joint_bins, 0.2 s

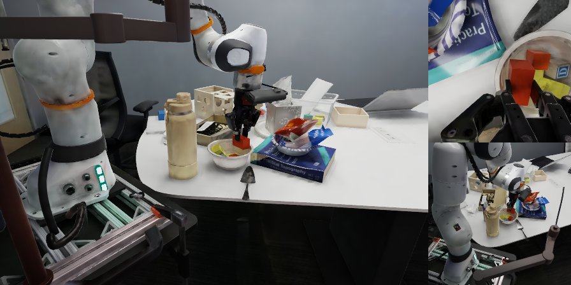R joints -38 13 17 -139 -2 150 -98, 455 -161 94, -2 6 -100, -97 24 3, 29. Camera -233 -663 442, 68 62 -40, 67 -74 0

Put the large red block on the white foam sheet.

128 111 127 134 135 106 122 1
